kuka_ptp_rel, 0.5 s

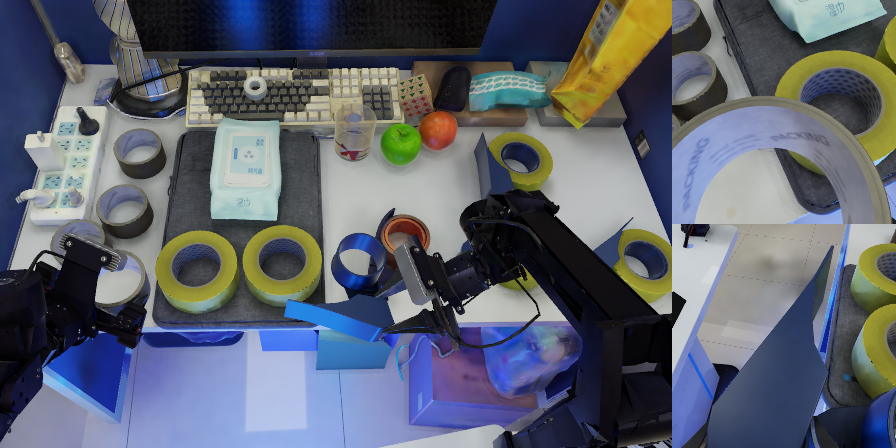R joints -3 90 62 -79 -61 -110, 233 -167 161, -10 88 -47, 100 10 -2, 42. L joints -12 67 43 -15 13 19, 337 196 159, 68 -38 -63, -55 -83 -8, 86. Camera -14 -3 858, 49 -15 -86, -20 -98 6

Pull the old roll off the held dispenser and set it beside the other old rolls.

R: PTP_REL {A1 -0.12, A2 0.06, A3 0.09, A4 -0.25, A5 0.11, A6 -0.22}
R: GRIP(0.0)
L: PTP_REL {A1 8.13, A2 2.40, A3 -7.51, A4 11.58, A5 -4.18, A6 -5.05}
L: GRIP(45.0)
